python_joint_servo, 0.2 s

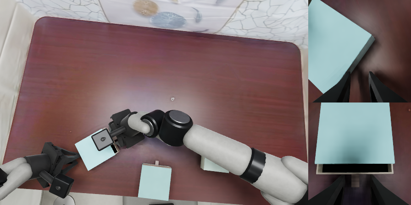R joints -30 9 -66 -78 -9 13 -57, 340 168 29, -29 58 -76, 89 45 0, 31. L joints -6 87 -38 -103 -18 -38 -33, 280 291 31, 1 -53 -85, -86 43 -27, 23. Camera 347 67 590, 17 -5 -98, -6 -100 4
right.servo_j([-0.531, 0.158, -1.154, -1.364, -0.161, 0.227, -0.987])
right.gripper.move(0.031)
left.servo_j([-0.102, 1.515, -0.659, -1.792, -0.306, -0.657, -0.575])
left.gripper.move(0.023)

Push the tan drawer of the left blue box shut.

right.servo_j([-0.531, 0.141, -1.169, -1.363, -0.172, 0.246, -0.985])
right.gripper.move(0.032)
left.servo_j([-0.102, 1.515, -0.659, -1.794, -0.306, -0.656, -0.575])
left.gripper.move(0.024)
